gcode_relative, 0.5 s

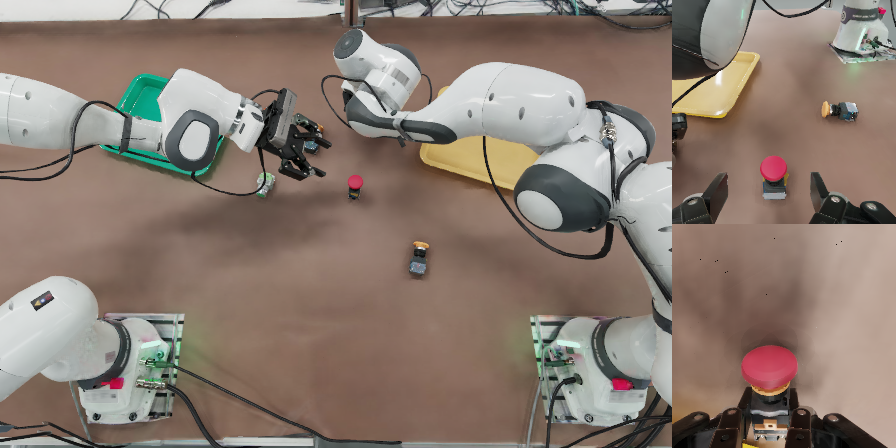R 598 -128 22, 7 -42 -91, 99 17 0, 28. L 407 70 165, -14 -81 -58, -99 17 1, 68. Camera -12 32 936, 33 2 -95, 0 -100 -2

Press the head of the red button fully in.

T1 G91 G1 X0.3 Y-0.1 Z34.0 A0.5 B0.1 C0.0 S0.0
